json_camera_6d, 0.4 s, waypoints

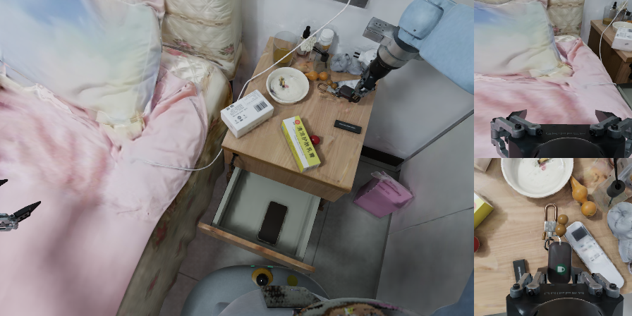R 339 -183 880, -12 31 94, 49 -81 33, 35. L -487 74 693, 42 -41 81, 86 46 -21, 104. Camera 807, 0 -38 -93
{"right": {"position": [0.339, -0.183, 0.880], "rotation": [-0.861, -0.505, 0.051, 0.493, -0.806, 0.329], "gripper": 0.035}, "left": {"position": [-0.487, 0.074, 0.693], "rotation": [0.284, -0.786, -0.549, 0.863, 0.459, -0.211], "gripper": 0.104}}

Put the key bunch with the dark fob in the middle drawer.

{"right": {"position": [0.339, -0.188, 0.863], "rotation": [-0.862, -0.504, 0.052, 0.491, -0.807, 0.327], "gripper": 0.000}, "left": {"position": [-0.487, 0.074, 0.693], "rotation": [0.284, -0.786, -0.549, 0.863, 0.459, -0.211], "gripper": 0.104}}
